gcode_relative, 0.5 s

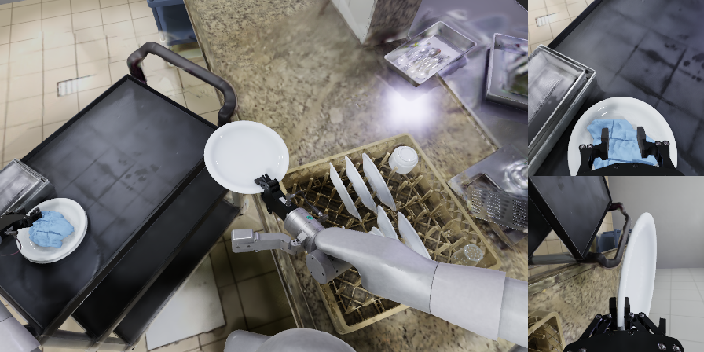R 447 146 348, 64 68 -34, 35 13 93, 7. L 309 769 188, 72 15 -67, 21 -98 0, 34. Camera 92 61 1041, 48 10 -87, 21 -98 0

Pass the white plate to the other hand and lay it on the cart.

T1 G91 G1 X-6.2 Y2.1 Z-2.3 A-2.5 B-2.4 C2.6 S0.0
T2 G91 G1 X0.0 Y0.0 Z0.0 A0.0 B0.0 C0.0 S34.4
